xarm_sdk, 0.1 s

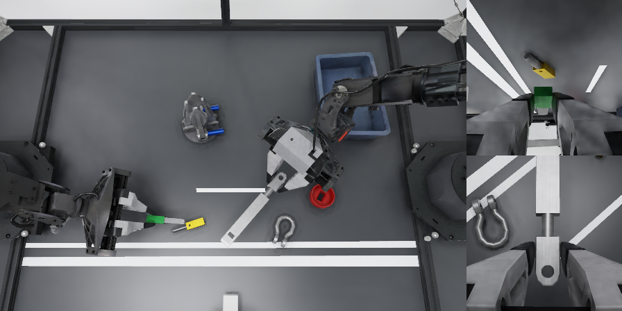R -1 -89 97, -48 44 -76, 66 75 2, 20. L -63 155 59, -7 -72 -69, 100 -9 0, 14. Camera -130 -14 704, 29 1 -96, 0 -100 -1
right.set_servo_cartesian([-0.5, -88.7, 97.0, 178.4, -40.6, 139.6])
right.set_gripper_position(297)
left.set_servo_cartesian([-62.9, 155.0, 59.1, -179.7, 46.0, 85.2])
left.set_gripper_position(205)

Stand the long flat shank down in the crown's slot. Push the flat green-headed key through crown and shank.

right.set_servo_cartesian([9.8, -70.6, 117.4, 174.7, -41.6, 139.7])
right.set_gripper_position(0)
left.set_servo_cartesian([-60.8, 150.7, 62.6, -179.9, 46.9, 86.4])
left.set_gripper_position(0)
